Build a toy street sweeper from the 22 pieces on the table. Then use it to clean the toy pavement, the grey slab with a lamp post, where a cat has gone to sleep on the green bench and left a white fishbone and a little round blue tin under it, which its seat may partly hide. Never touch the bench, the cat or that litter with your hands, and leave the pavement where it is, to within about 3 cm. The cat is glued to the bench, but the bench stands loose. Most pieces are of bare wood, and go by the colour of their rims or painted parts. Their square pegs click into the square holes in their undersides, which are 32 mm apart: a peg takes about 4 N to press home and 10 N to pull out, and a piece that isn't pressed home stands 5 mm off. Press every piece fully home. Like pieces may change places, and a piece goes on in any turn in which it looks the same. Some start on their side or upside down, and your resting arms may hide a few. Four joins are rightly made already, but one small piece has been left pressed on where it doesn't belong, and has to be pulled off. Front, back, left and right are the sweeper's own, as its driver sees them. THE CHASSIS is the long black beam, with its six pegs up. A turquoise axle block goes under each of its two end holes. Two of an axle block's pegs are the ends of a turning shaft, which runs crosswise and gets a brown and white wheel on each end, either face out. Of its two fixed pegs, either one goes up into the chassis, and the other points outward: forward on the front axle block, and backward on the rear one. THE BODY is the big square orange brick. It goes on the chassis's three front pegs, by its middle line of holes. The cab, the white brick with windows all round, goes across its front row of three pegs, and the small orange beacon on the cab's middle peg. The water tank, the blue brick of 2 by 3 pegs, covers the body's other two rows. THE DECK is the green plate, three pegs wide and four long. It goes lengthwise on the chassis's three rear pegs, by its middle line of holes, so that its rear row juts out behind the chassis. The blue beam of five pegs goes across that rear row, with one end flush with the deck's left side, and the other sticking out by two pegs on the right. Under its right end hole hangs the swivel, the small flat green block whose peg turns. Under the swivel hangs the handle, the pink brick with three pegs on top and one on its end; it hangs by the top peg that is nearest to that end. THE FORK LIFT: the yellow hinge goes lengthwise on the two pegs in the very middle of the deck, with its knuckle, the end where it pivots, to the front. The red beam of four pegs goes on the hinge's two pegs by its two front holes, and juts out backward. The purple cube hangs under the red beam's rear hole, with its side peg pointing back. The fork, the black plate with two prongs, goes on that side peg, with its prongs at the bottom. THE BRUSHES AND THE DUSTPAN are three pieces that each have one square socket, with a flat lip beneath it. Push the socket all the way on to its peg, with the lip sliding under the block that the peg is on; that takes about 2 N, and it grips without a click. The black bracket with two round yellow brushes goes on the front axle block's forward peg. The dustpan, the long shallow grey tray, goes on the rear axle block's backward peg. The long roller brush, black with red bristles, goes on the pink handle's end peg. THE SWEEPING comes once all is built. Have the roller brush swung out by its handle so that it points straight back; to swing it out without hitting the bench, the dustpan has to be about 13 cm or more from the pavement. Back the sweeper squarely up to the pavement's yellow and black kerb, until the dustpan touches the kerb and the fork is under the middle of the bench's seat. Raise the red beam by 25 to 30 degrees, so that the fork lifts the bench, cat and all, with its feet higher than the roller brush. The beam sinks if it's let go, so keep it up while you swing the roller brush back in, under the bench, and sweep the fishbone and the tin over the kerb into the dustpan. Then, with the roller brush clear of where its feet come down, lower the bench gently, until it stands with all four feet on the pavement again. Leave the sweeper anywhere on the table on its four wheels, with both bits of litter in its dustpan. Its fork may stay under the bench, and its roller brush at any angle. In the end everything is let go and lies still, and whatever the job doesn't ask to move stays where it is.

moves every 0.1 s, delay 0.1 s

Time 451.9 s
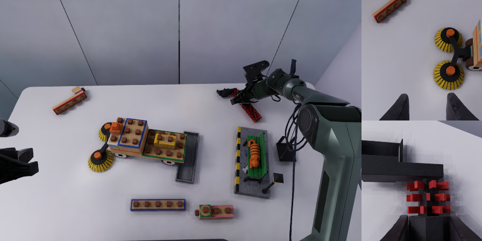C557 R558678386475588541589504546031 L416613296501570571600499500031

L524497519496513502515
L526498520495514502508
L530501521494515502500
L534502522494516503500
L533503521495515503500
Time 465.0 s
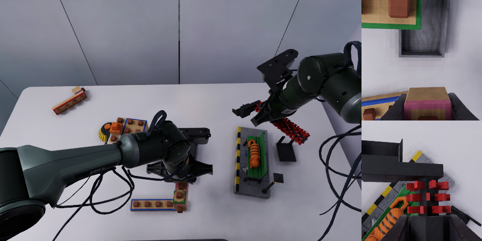C557 R559628332499596528584486553031 L501659296509600505600491497031

R482502477 L483499505498484501490
R481503475 L481499506498482502490
R479503471497500499490 L479499506498480502490
R483504476497500499490 L482500505499483502490
R482504474497499499490 L481500505499482501490
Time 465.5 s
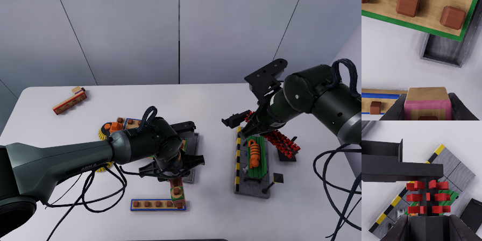C557 R550627322499596527583486553031 L496658298507600504597493521031

R480506470 L479501505498480501490
R485506475 L482500504498484501490
R485507473498499499490 L482501504498482501490
R483508470499498499490 L480501503498480502490
R487508476 L483501502499483501490
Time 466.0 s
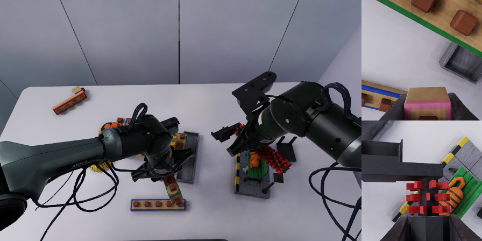C557 R542628312498596527582486555031 L490658298504600502590495542031

R486510474499498498490 L482502503499482502490
R484512471500497498490 L480502503499480502490
R487510477 L483502503499483501490
R486513477501496499490 L481503503499482501490
R483516475502494499490 L480504503499480501490
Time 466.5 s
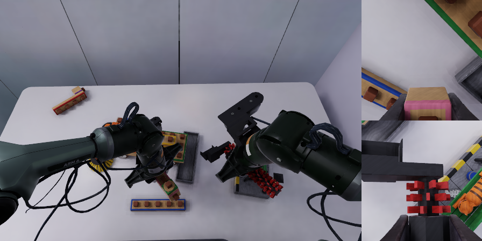C557 R535631301498596527580485559031 L485659298501600500578499563031

R486514480501495499490 L484503503499484501490
R484517481502493499490 L484504504499482501490
R482521480503490498490 L482505503499480501490
R486519484503492498490 L484504502500483501490
R484522486503489498490 L489502502500490501490
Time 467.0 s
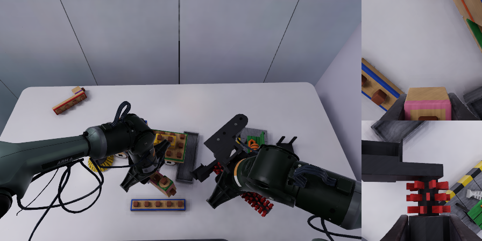C557 R529637292496595530573482566031 L480661299499600498561502579031

R483526488503487497490 L495500503501496500490
R485524490502488497490 L497500503
R487524493502488496490 L497500502
R488523495501489496490 L497500503
R489523495501489496490 L497500502
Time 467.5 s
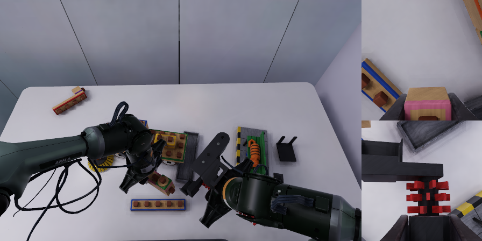C557 R523644288492594533561479576031 L479661299499600498556503582031

R491520496501490496490 L498500501
R495515497501493496490
R496511500500495497490
R496510502500497497490
R495510503500497497490
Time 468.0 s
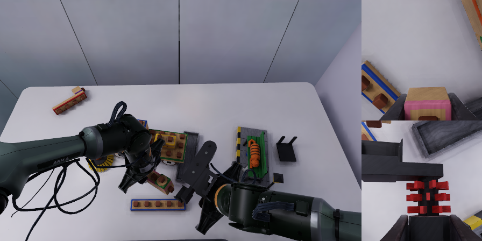C557 R519649287490594533554477581031 L478661299499600498556502583031

R494510503500497497490
R493508504500497498490
R492507505
R494505504
R497504503
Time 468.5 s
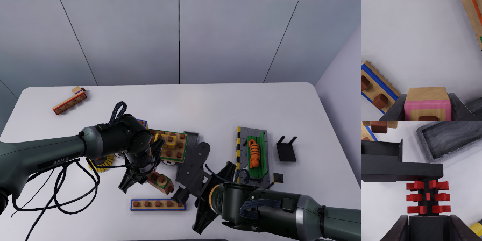C557 R517651288490594533552476582031 L478661299499600498556502583031

R499503503
R499503502
R499503502
R499503502
R500503502
R500502501
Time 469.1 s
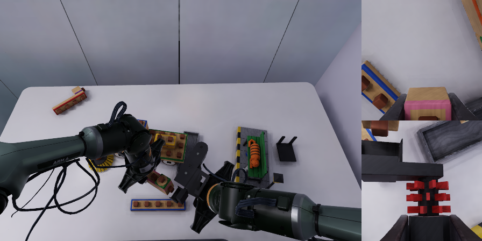C557 R516652288491594533551476583031 L478661299499600498556502583031

hold
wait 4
R499502501
R497504501499500500490
R495504503
R494503504
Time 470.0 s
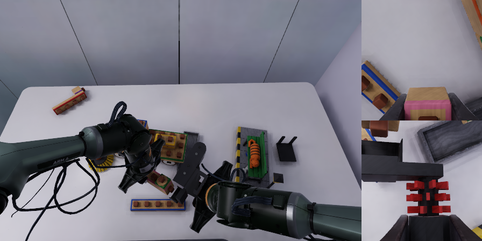C557 R516653289492594533550476583031 L478661299499600498556502583031

R493502504
R493501504
R494501504
R495498503
R496496503
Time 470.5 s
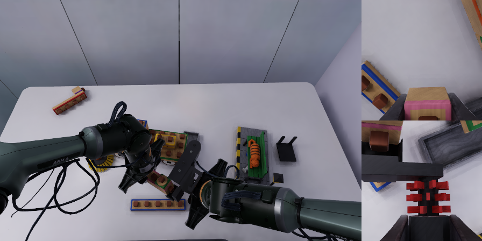C557 R513654290492594532550476583031 L478661299499600498556502583031

R498496502
hold
hold
hold
R499500500
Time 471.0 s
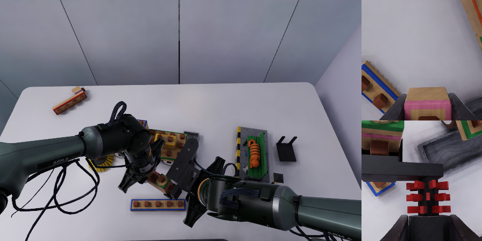C557 R512653291491594533549475584031 L478661299499600498556502583031

R498501501
R496501503
R495502503
R488499505500501503490 L504499499500500498490
R481497507501501506490 L508498497500500497490
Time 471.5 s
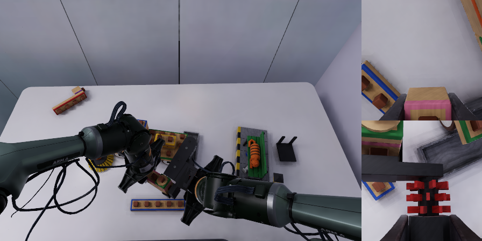C557 R511653292492594533550476583031 L478661299499600499556502583031

R478494507501500509490 L512497496500500496490
R474491507502499511490 L517495495500500494490
R477491506500500512490 L517495495500500494490
R480491506499501513490 L516496495500500495490
R479490504503499509490 L516496495500500495490
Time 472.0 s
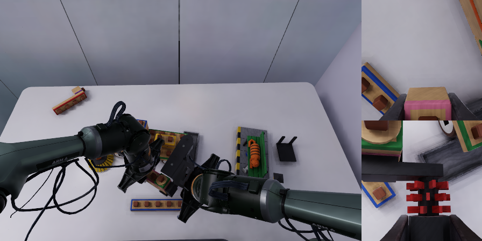C557 R509654293491594532550477583031 L478661300499600499555502583031

R479488502507498505490 L516496495500500495490
R480489502507499506490 L516496495500500495490
R480489503505498506490 L516496495500500495490
R485492502502498506490 L513497496500500496490
R489494502501498505490 L510498496
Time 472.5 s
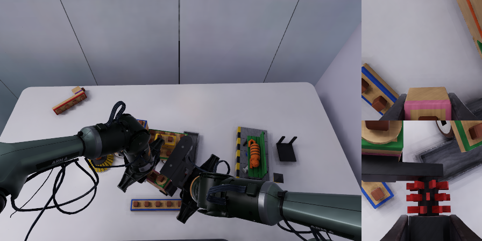C557 R509654294492594534551474582031 L478661300499600499556501583031

R492496501500499504490 L508498496499500498490
R494497500499499503490 L507499497
R496498500499499503490 L505499497499500499490
R498499499499500502490 L503499498
R498499499 L503500498
